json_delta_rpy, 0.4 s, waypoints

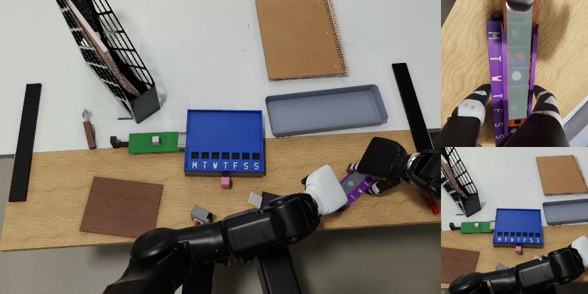R 450 -260 14, 12 10 -99, 74 65 16, 50, tips 10 34 210, 15 98 204, -3 54 137, -25 64 135, -47 75 135. L 376 -170 27, -7 -21 -97, 65 -75 12, 11, tips 9 60 193, 17 126 183, 25 88 133, 47 95 126, 69 106 120. Camera 119 51 891, 42 0 -91, -1 -100 0

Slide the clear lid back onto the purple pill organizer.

{"right": {"position": {"x": -0.1, "y": 0.4, "z": 0.0}, "grip": 0.37, "thumb": {"thumb_x": 0.1, "thumb_y": -0.3, "thumb_z": 0.0}, "index": {"index_x": 0.2, "index_y": 0.7, "index_z": 0.0}}, "left": {"position": {"x": 17.7, "y": -21.6, "z": 1.5}, "rotation": {"roll": -0.1, "pitch": -0.2, "yaw": -0.1}, "grip": 0.00, "thumb": {"thumb_x": -0.1, "thumb_y": -0.6, "thumb_z": -0.1}, "index": {"index_x": 0.0, "index_y": 0.4, "index_z": 0.1}, "ring": {"ring_x": 0.0, "ring_y": 0.0, "ring_z": -0.1}}}
